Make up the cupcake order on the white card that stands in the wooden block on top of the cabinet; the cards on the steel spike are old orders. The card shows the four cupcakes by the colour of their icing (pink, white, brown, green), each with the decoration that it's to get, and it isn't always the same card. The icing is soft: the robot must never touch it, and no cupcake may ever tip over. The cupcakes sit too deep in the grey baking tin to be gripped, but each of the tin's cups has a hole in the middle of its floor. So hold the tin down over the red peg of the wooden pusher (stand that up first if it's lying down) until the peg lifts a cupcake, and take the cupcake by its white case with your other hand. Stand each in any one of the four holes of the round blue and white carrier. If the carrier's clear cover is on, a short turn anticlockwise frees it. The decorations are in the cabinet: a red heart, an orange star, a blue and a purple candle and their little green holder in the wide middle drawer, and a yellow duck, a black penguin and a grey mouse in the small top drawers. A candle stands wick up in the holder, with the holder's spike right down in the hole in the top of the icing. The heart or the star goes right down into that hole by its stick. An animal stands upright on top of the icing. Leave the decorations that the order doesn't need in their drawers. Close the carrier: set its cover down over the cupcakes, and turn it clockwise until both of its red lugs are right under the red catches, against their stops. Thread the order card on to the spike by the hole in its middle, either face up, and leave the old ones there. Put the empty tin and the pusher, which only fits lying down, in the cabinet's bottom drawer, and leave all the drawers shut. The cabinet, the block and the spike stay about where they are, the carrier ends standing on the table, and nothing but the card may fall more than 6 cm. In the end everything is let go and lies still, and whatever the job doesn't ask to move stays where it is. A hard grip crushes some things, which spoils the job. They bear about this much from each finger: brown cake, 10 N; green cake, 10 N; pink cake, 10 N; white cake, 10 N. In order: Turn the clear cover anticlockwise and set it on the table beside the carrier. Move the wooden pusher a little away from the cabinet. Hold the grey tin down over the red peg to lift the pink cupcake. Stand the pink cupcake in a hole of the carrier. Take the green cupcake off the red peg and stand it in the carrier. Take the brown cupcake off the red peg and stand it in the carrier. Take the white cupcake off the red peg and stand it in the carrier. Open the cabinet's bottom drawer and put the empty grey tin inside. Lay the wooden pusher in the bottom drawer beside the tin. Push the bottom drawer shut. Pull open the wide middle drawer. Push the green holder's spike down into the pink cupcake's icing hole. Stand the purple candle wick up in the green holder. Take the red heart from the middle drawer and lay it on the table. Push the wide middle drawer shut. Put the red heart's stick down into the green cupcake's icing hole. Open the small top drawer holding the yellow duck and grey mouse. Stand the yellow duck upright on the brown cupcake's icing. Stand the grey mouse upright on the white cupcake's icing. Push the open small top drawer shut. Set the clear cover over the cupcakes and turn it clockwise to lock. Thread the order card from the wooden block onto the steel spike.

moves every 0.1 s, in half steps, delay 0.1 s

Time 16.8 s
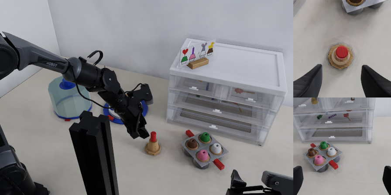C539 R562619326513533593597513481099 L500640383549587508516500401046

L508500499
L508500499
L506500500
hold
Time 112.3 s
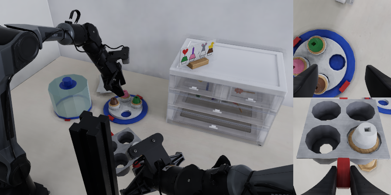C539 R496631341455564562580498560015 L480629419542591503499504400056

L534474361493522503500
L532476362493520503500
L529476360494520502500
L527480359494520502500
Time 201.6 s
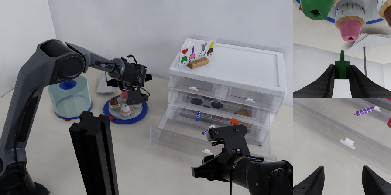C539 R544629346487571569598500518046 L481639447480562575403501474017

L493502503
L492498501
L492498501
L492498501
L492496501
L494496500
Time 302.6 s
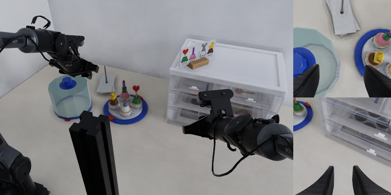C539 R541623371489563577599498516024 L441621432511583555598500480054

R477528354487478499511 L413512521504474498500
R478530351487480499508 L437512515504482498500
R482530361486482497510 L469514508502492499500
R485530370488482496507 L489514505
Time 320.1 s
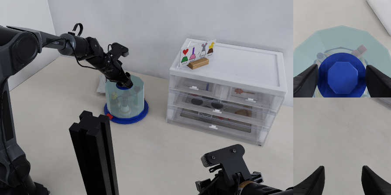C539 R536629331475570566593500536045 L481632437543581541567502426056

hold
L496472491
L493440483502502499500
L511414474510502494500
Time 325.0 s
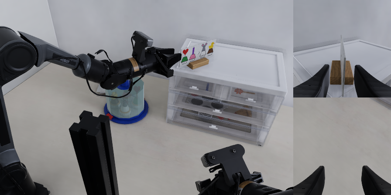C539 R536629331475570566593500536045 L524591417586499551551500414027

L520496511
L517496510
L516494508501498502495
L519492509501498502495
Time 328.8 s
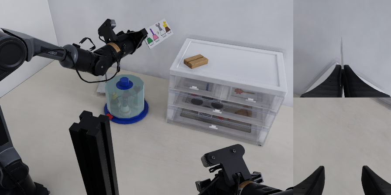C539 R536629331475570566593500536045 L496587442557499582559431458002

L389588552459472454498
L389590552460472456498
L389590552459472454498
L392588549460472456498
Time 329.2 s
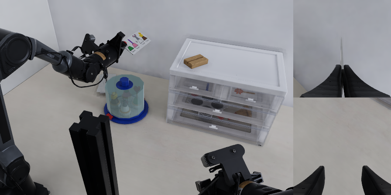C539 R536629331475570566593500536045 L478601451542508590544411487002

L392588549460472456498
L400588546462474460498
L403590542462476461498
L423580534471482471498
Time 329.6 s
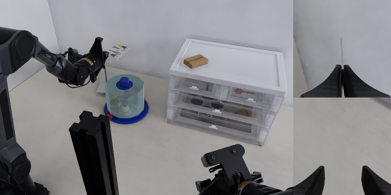C539 R536629331475570566593500536045 L460616460529520594520403515002

L438566528477488477498
L464546517488494487498
L480534510495498493498
L493520505
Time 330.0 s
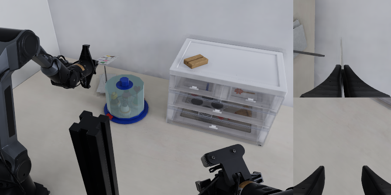C539 R536629331475570566593500536045 L450627464524529593506404528002

L497506503
L499496503
L499492503
L501492502
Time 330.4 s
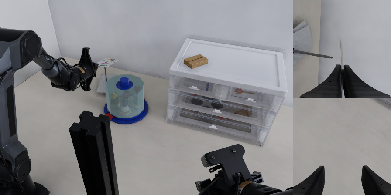C539 R536629331475570566593500536045 L449630464524530592506405530002

L501494502
L501494502
L498496501
hold
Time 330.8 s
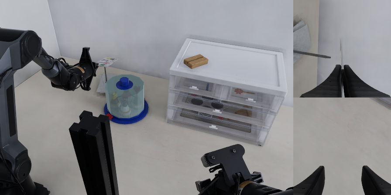C539 R536629331475570566593500536045 L450629464524529593506404528002

hold
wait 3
L497508499
L494514500
L494514500
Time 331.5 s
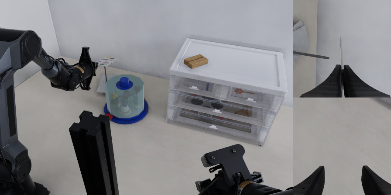C539 R536629331475570566593500536045 L449629465524528593506404527002

L493514499
L492514497
L494514496
L494516496
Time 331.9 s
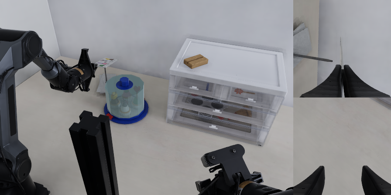C539 R536629331475570566593500536045 L448631465524528593506404527002

L496514495
L496510495
L498508494
L498506496
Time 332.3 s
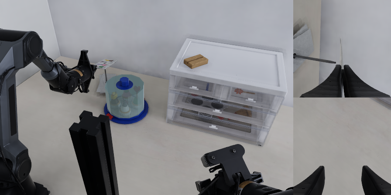C539 R536629331475570566593500536045 L448632465524528593506404527002

L500506496
L500506496
L498506496
L498504496
hold
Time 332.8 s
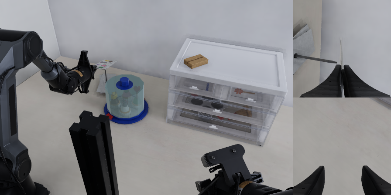C539 R536629331475570566593500536045 L447632464524528593506404527002

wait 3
L500504500
L500510500
L500514500
L500518500
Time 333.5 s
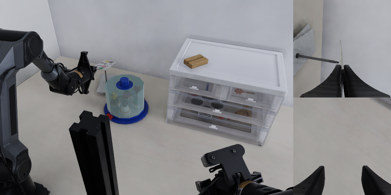C539 R536629331475570566593500536045 L447633464524528593506404528002

L500518500
L500518500499500503498
L500512500
L500512500
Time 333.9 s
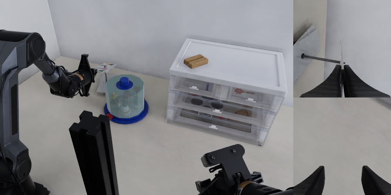C539 R536629331475570566593500536045 L447636464525529593506404528002

L501514502
L501514502
L501514502
L501514502
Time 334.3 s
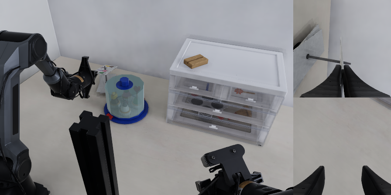C539 R536629331475570566593500536045 L448639464525529592506404529002

L499512503
L499512503
L499514503
L499512503
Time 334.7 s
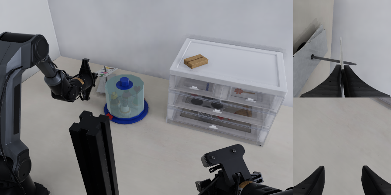C539 R536629331475570566593500536045 L448641464525529592506404529002

L499514503
L500514504
L500512504
L500512504
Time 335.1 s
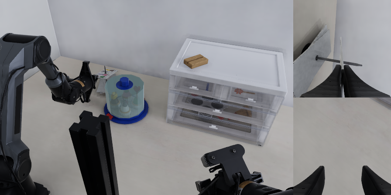C539 R536629331475570566593500536045 L447644464525530592506404529002

L500512504
L500510506
L500506506
L500502506
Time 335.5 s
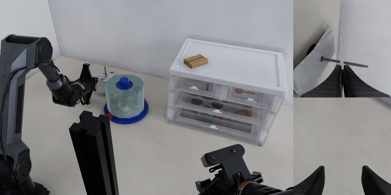C539 R536629331475570566593500536045 L447646464525530592506405529002

L500498506
L499496507
L499496507
L499496507
L500496506
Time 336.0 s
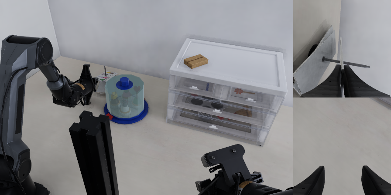C539 R536629331475570566593500536045 L447647464525530592507405529002

L500496504
hold
hold
hold
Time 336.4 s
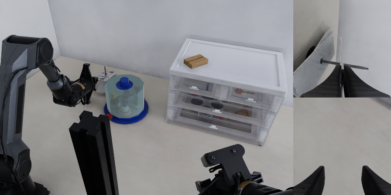C539 R536629331475570566593500536045 L447646464524529593507404528002

L500500500500502500524
L500500500500502500524
L502500499500502500515
hold
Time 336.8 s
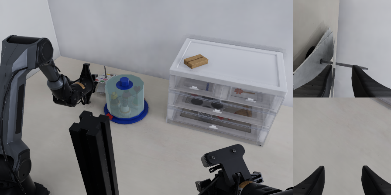C539 R536629331475570566593500536045 L447646465524529593507404528023

hold
hold
hold
hold
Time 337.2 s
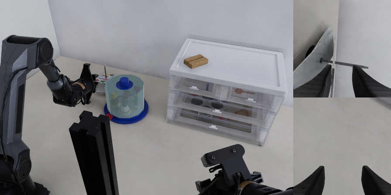C539 R536629331475570566593500536045 L448646464525529592507404528024

hold
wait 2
L493488479
L489476457
L487460453500500500516
